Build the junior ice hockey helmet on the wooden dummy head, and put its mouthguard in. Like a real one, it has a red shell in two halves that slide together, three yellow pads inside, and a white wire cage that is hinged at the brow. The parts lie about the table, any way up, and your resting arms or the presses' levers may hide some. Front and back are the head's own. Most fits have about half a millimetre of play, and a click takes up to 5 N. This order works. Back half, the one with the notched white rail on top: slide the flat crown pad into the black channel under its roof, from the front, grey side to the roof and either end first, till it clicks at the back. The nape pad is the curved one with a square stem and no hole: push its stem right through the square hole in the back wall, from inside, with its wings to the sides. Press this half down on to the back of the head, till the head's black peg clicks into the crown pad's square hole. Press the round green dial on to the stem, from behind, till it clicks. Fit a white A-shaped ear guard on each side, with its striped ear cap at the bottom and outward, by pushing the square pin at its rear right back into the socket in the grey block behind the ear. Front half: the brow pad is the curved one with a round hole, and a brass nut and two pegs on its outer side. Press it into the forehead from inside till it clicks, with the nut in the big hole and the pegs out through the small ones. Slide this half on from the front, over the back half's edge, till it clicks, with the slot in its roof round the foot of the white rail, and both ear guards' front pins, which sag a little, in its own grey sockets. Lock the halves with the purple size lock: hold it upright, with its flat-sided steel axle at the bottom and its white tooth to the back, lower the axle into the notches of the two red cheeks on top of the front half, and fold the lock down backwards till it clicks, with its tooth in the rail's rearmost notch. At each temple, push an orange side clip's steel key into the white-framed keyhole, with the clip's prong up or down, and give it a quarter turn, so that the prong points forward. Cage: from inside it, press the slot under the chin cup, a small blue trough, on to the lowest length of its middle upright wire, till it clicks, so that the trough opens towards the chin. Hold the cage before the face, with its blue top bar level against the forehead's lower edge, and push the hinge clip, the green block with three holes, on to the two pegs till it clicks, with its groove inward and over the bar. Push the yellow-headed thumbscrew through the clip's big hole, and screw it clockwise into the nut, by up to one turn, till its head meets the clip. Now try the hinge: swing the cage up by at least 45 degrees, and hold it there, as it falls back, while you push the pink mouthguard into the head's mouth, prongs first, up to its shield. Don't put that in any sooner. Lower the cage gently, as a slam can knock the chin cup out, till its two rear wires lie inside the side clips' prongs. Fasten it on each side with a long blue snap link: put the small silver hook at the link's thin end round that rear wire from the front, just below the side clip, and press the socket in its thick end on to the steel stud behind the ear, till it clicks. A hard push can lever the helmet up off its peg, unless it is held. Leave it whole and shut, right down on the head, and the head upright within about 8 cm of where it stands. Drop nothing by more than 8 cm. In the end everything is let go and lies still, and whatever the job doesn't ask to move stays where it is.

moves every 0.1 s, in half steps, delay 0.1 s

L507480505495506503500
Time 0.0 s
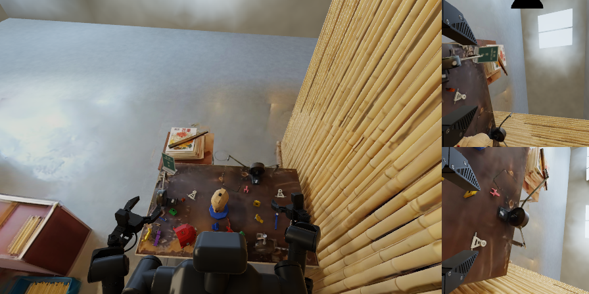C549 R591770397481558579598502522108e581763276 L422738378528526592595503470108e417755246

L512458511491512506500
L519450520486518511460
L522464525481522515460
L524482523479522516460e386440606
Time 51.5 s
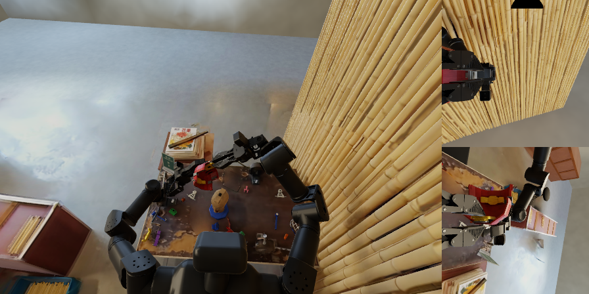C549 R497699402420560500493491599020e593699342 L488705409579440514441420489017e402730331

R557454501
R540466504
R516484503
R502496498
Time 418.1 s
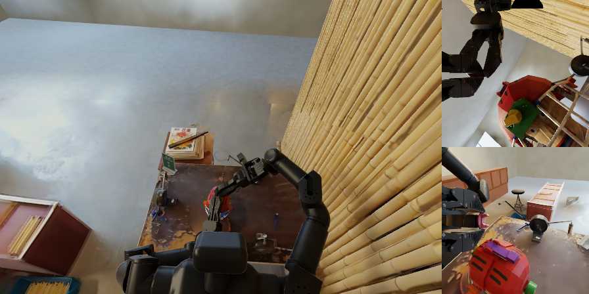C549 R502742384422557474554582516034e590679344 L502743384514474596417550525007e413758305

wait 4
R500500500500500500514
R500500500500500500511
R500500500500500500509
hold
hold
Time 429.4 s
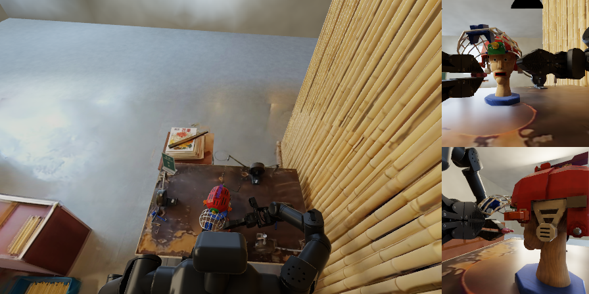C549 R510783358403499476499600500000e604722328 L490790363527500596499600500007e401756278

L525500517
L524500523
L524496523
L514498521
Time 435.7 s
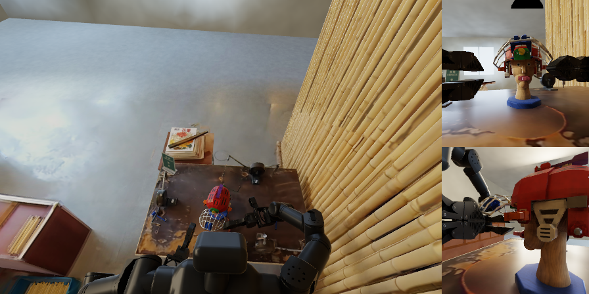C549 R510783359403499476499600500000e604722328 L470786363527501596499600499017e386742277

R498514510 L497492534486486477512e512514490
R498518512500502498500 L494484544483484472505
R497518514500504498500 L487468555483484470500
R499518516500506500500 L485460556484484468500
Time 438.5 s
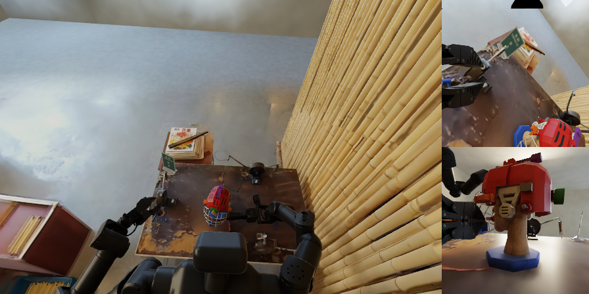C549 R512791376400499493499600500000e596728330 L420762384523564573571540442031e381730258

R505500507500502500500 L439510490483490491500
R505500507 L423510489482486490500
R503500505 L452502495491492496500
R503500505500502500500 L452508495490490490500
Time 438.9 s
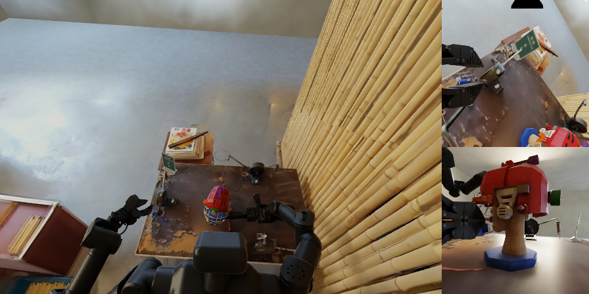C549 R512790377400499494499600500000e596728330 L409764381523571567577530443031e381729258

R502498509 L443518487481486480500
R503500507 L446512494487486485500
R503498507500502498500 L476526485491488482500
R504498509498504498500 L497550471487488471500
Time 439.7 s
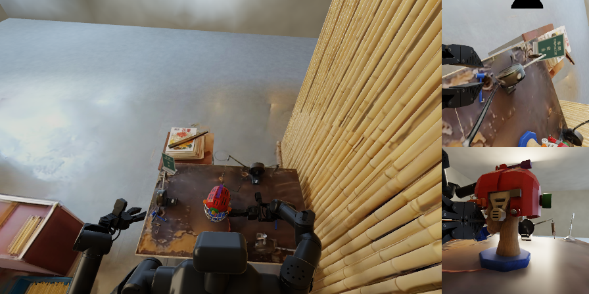C549 R513789381400499498499600500000e596728330 L400780377530574560587505451031e384733256

R503500505 L504550503
R505500507500502498500 L500560508
R504500509 L503572505
R506498511500504500500 L503564505
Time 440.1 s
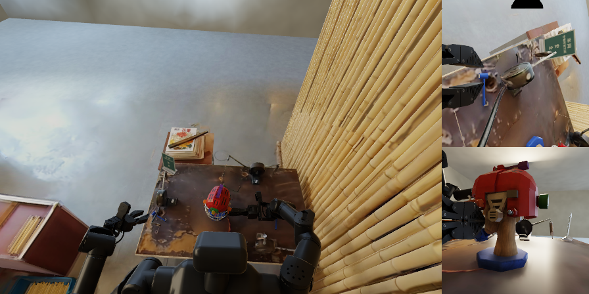C549 R514789382400499499499600500000e595728331 L400791378530574560587505451031e385735257

R506498513 L503558505
R527500505 L502534502
R545502499 L502512500
R542506496
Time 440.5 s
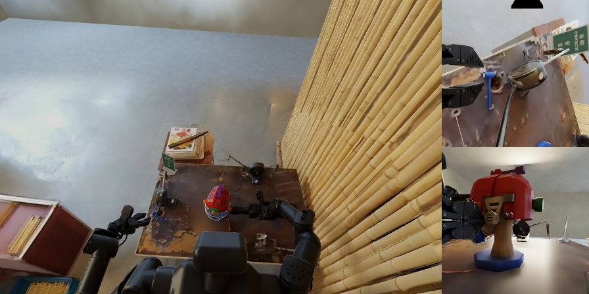C549 R517788384400498500498600500000e595728331 L400800378530575559587504451031e386737258

R535506497
R532504494
R531504496
R525504497
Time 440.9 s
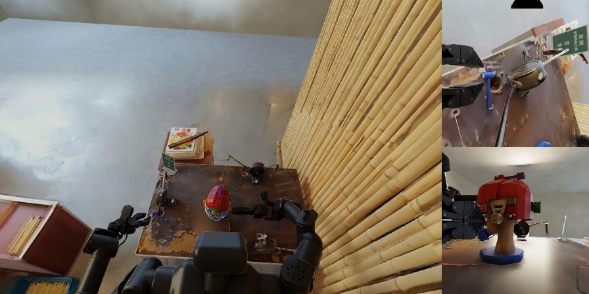C549 R523788384400498500498600500000e597727330 L400800379530574560587504451031e386737258

R521504498
R519504498
R519504496
R519504496
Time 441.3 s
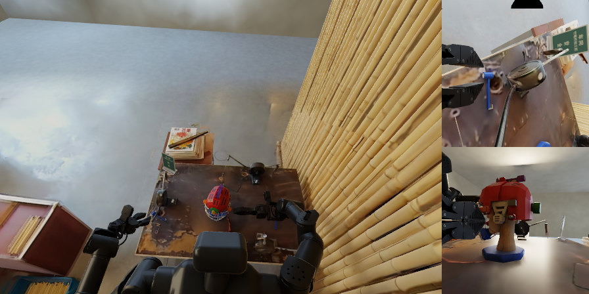C549 R527788383400499500499600500000e598726330 L400800379530574560587504451031e386737258

R519504498
R513504498
R507506497
R503504496
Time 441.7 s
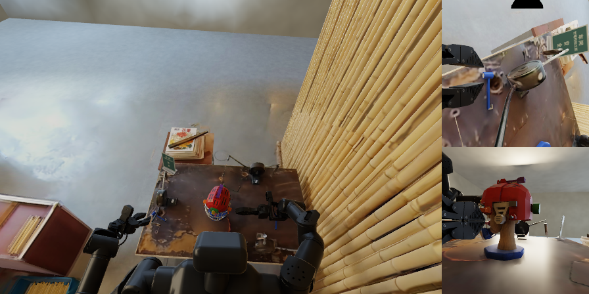C549 R529788383400499501499600500000e598726330 L400800379530574560587504451031e386737258

R503504496
R503504496
R502504498
R502504498
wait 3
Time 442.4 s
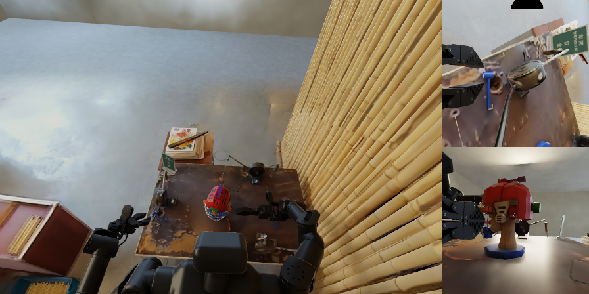C549 R529788383400499500499600500000e598726330 L400800379530574560587504451031e386737258

R508502500503494493500 L508516512502500500500
R518504501509490487500 L515532525
R527498505514484480532 L519536526
R534500505515480476532 L515530525
R537496509517478475527 L510522520
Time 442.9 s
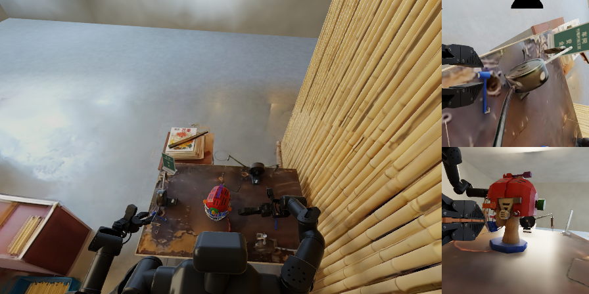C549 R534790382401511491510599506013e598722332 L403806383530574560587505451031e387739262

R535500507517478475510 L507518516
R535500507517478475500 L504512511
R533500506515478474500 L503508507
R533498506515478474500
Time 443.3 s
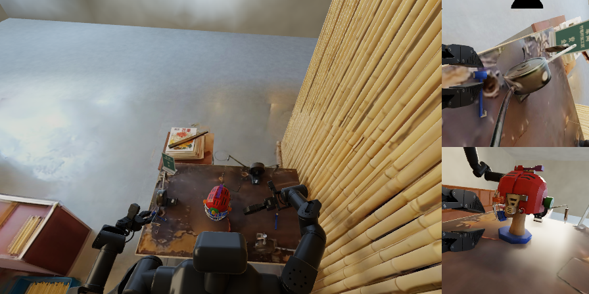C549 R542791383408531478527594520031e598715336 L404809386530574560587504451031e387741265

R534498505517478477500
R536500505517478475500 L500498500500500502468
R538502505515478474500 L500498500500500502468
R535498507517478475500 L500500498500502500478
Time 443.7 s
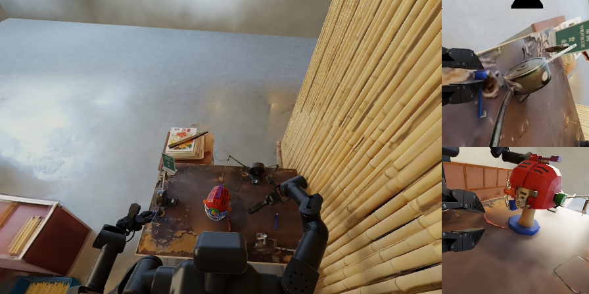C549 R550792384419551469539585536031e599708338 L405809386530574560587505451019e387741265

R536500505517476475500 L498502498500500500484
R536498505515476476500 L498502500500500500484
R536502505515478474500 L500500500500500500484
R536502505517478475500e515476495
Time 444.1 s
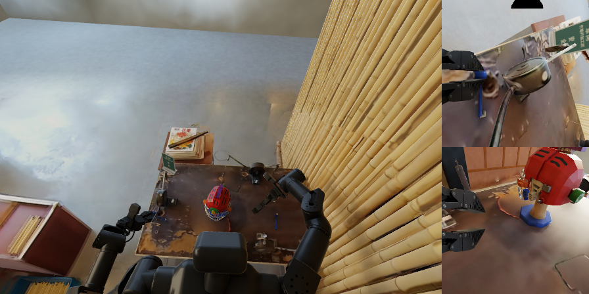C549 R557793385436568464547572552031e600701339 L405809386530574560587505451016e387741265

R536498503515478474500e516478493
R532498504515478476500
R529498506517478477500
R536500503517478477500
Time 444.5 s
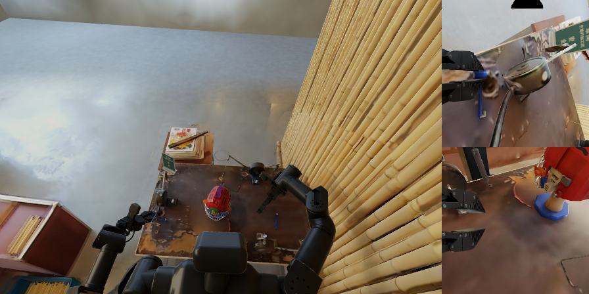C549 R565794385457583464550555567031e602696338 L405809386530574560587505451016e387741265

R538500503515478476500
R538500503515478474500
R536502503515478474500
R536500501515478474500
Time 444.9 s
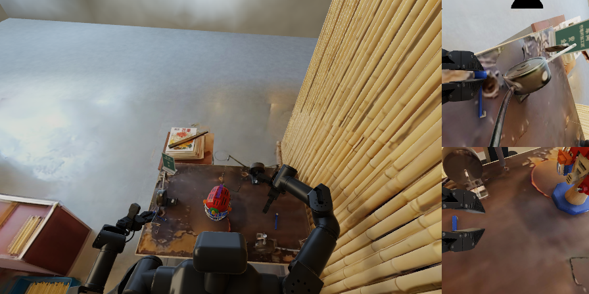C549 R574795386479593469547538580031e604691337 L405809386530574560587505451016e387741265

R536502501515478474500
R536500503513476474500
R536502501513476474500
R532502502515480476500
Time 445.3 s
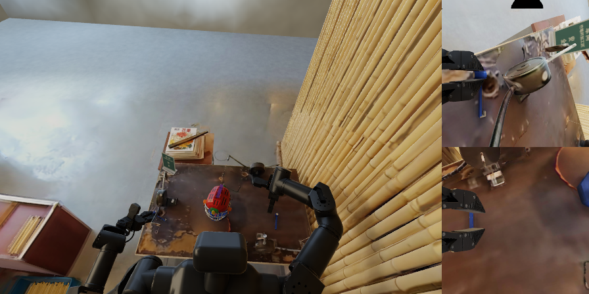C549 R582795387501597478538520590031e605687336 L405809386530574560587505451016e387741265

R527502499512484482500
R522500500507486485500
R513500498504492491500
R508500500503492493500e505506497
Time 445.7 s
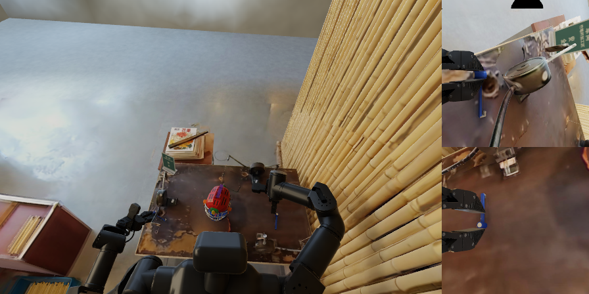C549 R587796388516598486530509595031e606685335 L405809386530574560587505451016e387741265

R510500502505492493500e507506495
R509504498505492493500
R512502500506492491500
R515502499504492489500
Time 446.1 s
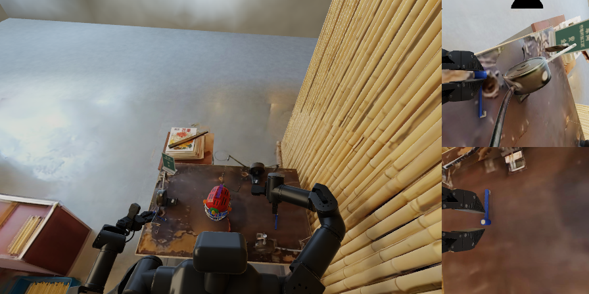C549 R590796388523597491525503597031e606685335 L405809386530574560587505451016e387741265

R510500500503494493500
hold
hold
hold
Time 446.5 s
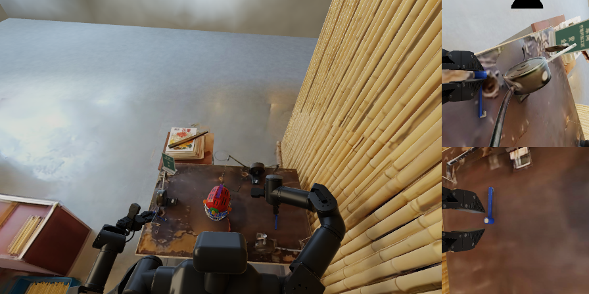C549 R591796388527596494522500598031e606684335 L405809386530574560587505451016e387741265

hold
Re486476508
Re468452516
R503494505e457440520
R505496505e451440519
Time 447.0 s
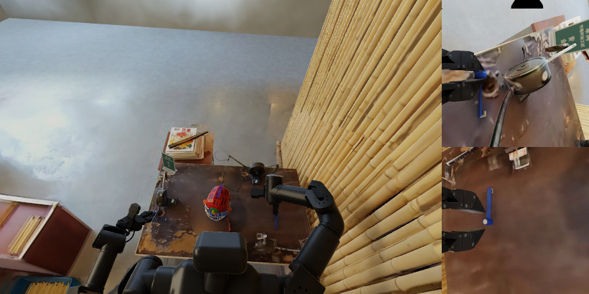C549 R591796388526596493522501598031e603680337 L405809386530574560587505451016e387741265

R507496507e444440518
R510492512e435436518
R512490512e438442514
R514490513504504499500
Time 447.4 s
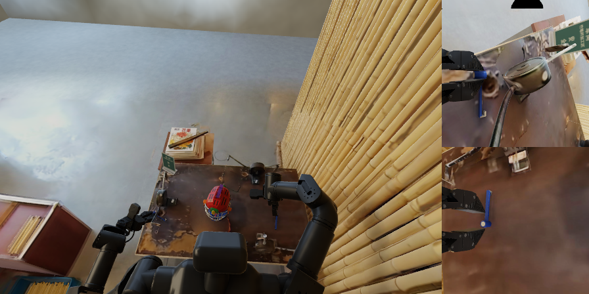C549 R590797387526596492520503598031e595672340 L405809386530574560587505451016e387741265

R510492510504504499500
R503496507
R499496504
hold
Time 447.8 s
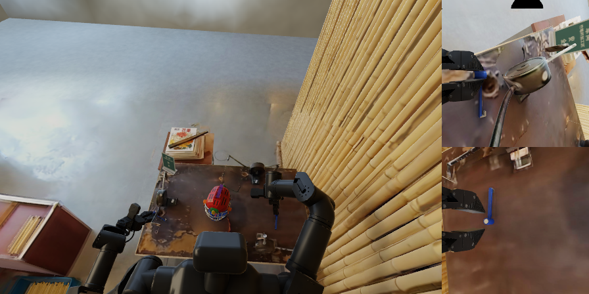C549 R591796388527596493522501598031e591669341 L405809386530574560587505451016e387741265

hold
hold
hold
hold
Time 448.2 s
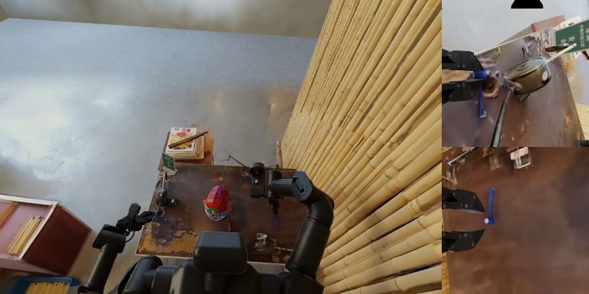C549 R591796388527596493522501598031e590668341 L405809386530574560587505451016e387741265

hold
hold
R506524499503502507500
R515548499504502513500
R520556492500502508500 L496492499
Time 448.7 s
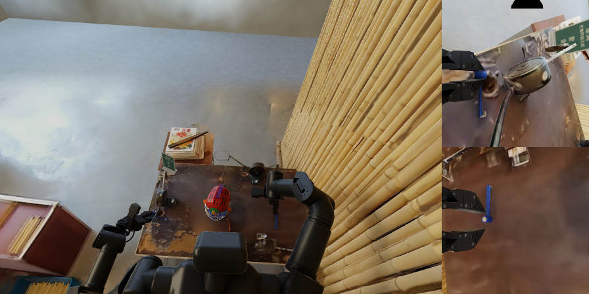C549 R591798389524597495522499598031e591669341 L405809386530574560587505451016e387741265

R516550491 L493482497
R507536493 L478470500502514502490
R505526495 L467464504501528504490
R502514498 L453458511501530506490
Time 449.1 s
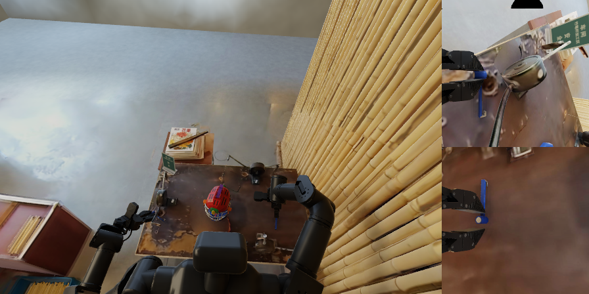C549 R594807388522597495523500597031e594675341 L403805386535574558583505444016e384738267

R500508498 L454454516501530504490
R500504500500500500469 L459448523501530504490
R498502500500500500469 L464450526501530506490
R498500500500500500478 L474448528501530506490
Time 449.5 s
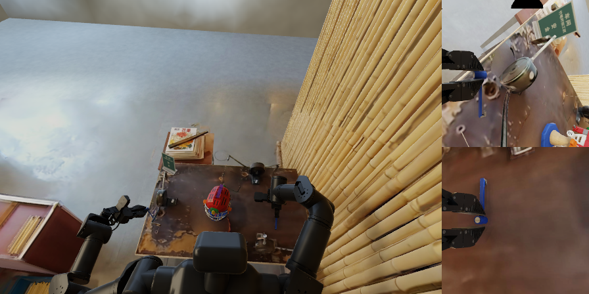C549 R595808388522597495523500597020e594676341 L396796388546575548567507426016e378729276

R498500500500500500484 L480448529501530504490
R498502498500500500484 L492448531501528504490
R498502498500500500484 L498450530501526504490
L511452529502528502490
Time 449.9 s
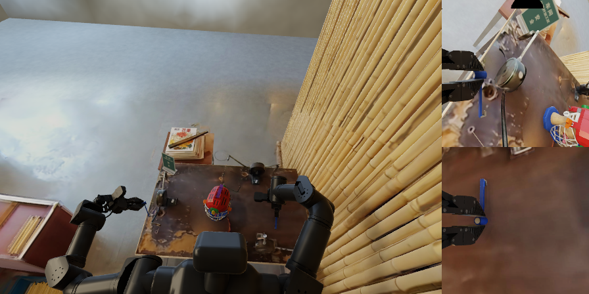C549 R595808388522597495523500597017e594676341 L394785393553576537549509413016e375722288

L515456529502526502490
R500490498 L526458532502524502490
R500476498 L535460529502524502490
R484466511507494516490 L546464527502524502490
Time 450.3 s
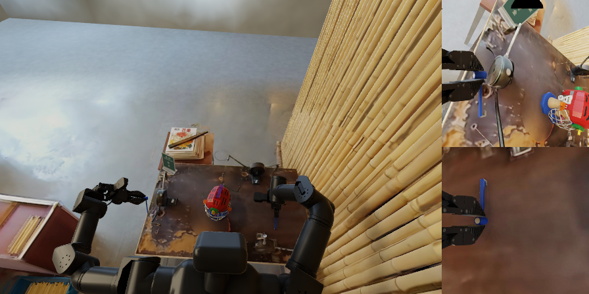C549 R594807387522597495523500597017e595675340 L398778397557578526530509405016e377722299

R466466518513488529490 L552468524502522500490
R460470519516488534490 L563474522502520500490
R453472519514490535490 L566480519500518500490
R450476517512490535490 L573486514500518500490
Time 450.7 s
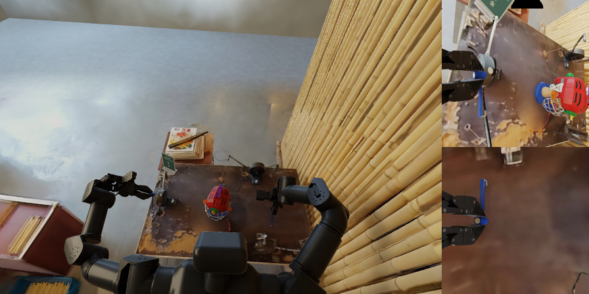C549 R586802391502600504515496599017e604671334 L409773401560579516515509402016e381725308

R450480517512490533490 L573490512500518500490
R467488510508494522490 L547494507500512500490
R467490510506496522490 L549498508500508500490
R453490513507494528490 L560502508500510502490e509496518
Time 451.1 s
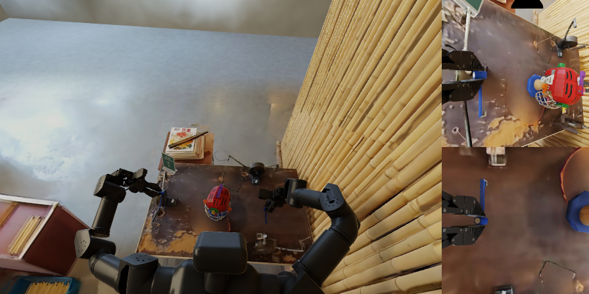C549 R576798393481598510510491599017e612673328 L421772402561579510505508400016e385727314

R465492512504496521490 L556502505500510500490e507494518
R466494510504498521490 L552504504500508500490
R453492513505496525490 L562508506500508500490
R464498507504498521490 L558506503500508500490
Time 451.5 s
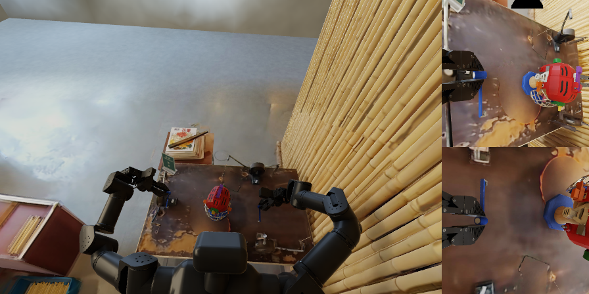C549 R567796395463592513508489599017e615677326 L432773403561579505499508400016e387727317

R462496507504500523490 L556506505498506500490
R451494509505500527490 L562510506498506498490
R464498507502500521490 L556510503500506498490
R464498505502502523490 L554512504500504500490e513502515
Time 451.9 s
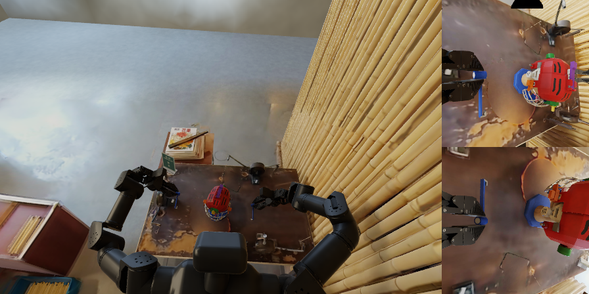C549 R557795397448584515509488599017e616683326 L444775404562579501494506400016e392730321

R452494507503504529490 L564514506500504500490e519502520
R465500503502504521490 L553512502
R465500501502506523490 L550514504498504498490
R455492503502508531490 L560516508498504498490
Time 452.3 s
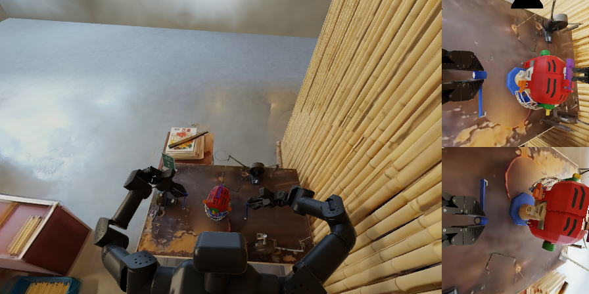C549 R548794398434573518513488598017e616690326 L455778404562579499491506401016e395731324

R472502499500506520490 L548512505
R472500499502508521490 L542512506
R459488502504512529490 L549516510498500498490
R459494490504514533490 L562518506
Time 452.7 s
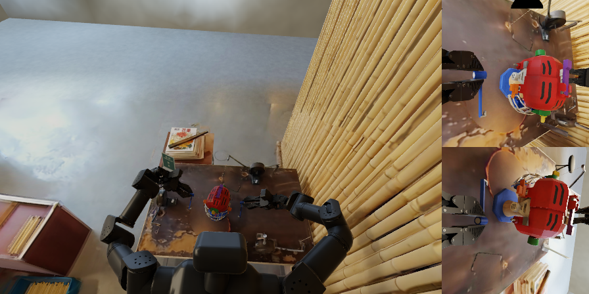C549 R540792398423559523521489597017e616697326 L465781405563578497490505401016e400733327

R467494490502514531490 L549516510498502498490
R482500490500510520490 L531508508
R487496491502510519490 L525506509
R489488492504512521490 L524504511500500498490
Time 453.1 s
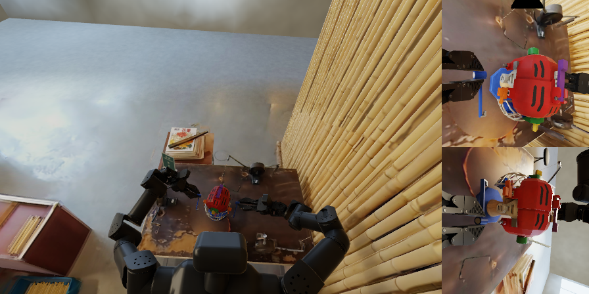C549 R534790397415542531531493595017e617705324 L474784406564577495488504401016e406735330

R494494487502512519490 L525504507
R498496491502508513490 L515502507
R498494491502506511490 L511498506500498498490
R497490493502508511490 L511498506
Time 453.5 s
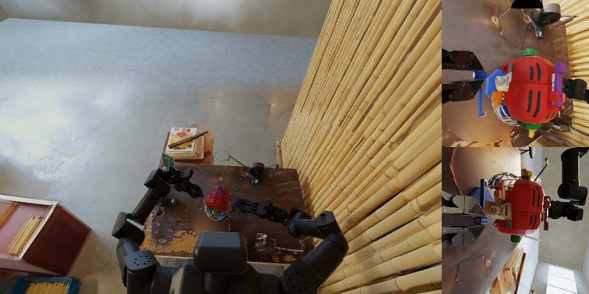C549 R532788395413531538538495592017e617710322 L478785407565576495488504401016e409736332

R498492491502508513490 L513498507
R496492489504508513490 L513498507498500498490
R498494491504508513490 L511498508
R496496491500504508490 L507498505
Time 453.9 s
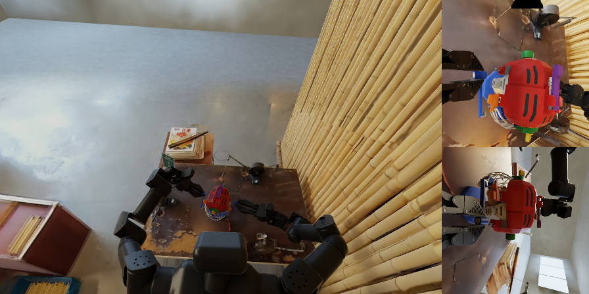C549 R531786393413522544544496590017e617713320 L480785408565575495488503401016e410736332

L504496503
hold
R504500503
R504500503
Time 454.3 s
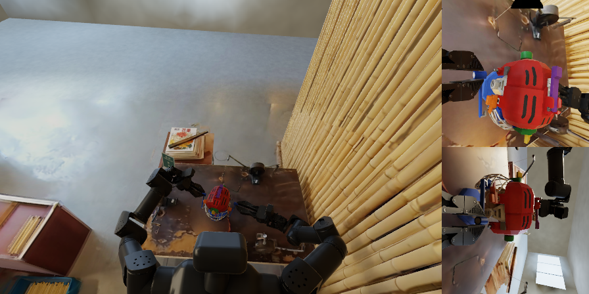C549 R531786392413520545545498589017e617714320 L480785408566575494488503401016e411736333

hold
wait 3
R495498503 L504500501500498498490
R491498504500502498490 L508500500501496496490
R485498505 L513502496
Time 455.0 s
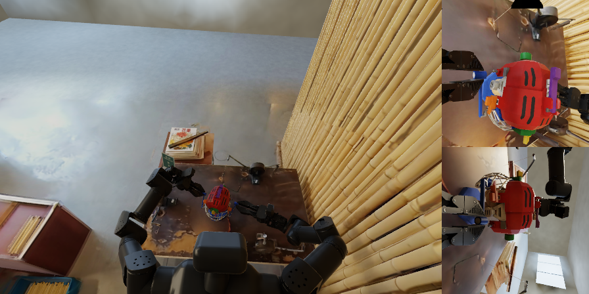C549 R531786393413521545546497589017e617714320 L481784409566575495489504401016e411736333

R481498502 L513502494
R488500500 L509500496
R490500500 L507502495
R492500500 L507502497
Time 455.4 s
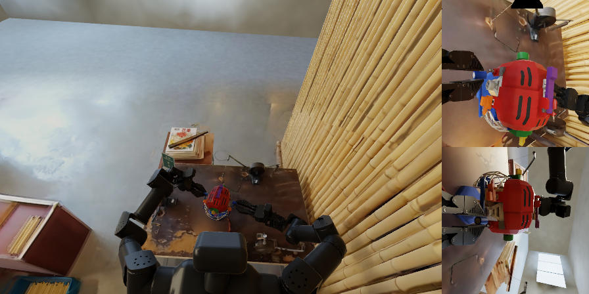C549 R529786394414521546546497589017e616714320 L483784408567574496490504401016e411737332

R493500503 L506502501
R499500506 L506502503
R502500509 L502502509
R504500511 L502502511
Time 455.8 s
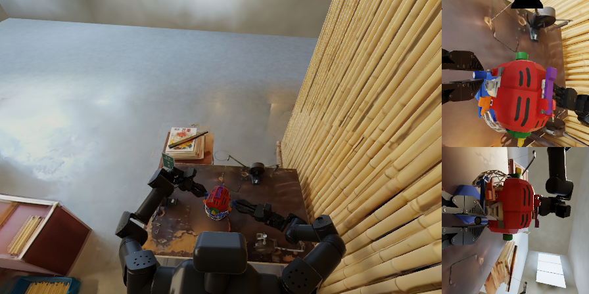C549 R529786395414521546546497589017e616714321 L484784408567574496490504401016e412737333

R504500511 L502500511
R502500511 L502500509
R501502506 L503502507
R501502506 L501502504
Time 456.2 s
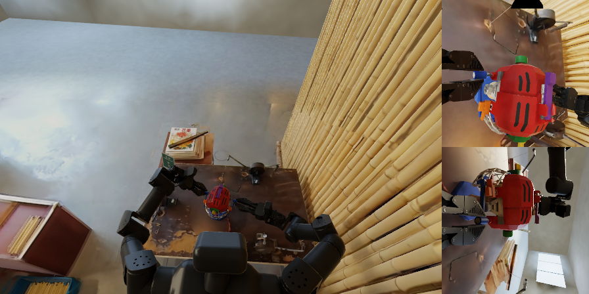C549 R530785397414521546546497589017e615714321 L484784410567574496490504401016e413736334

hold
hold
hold
hold
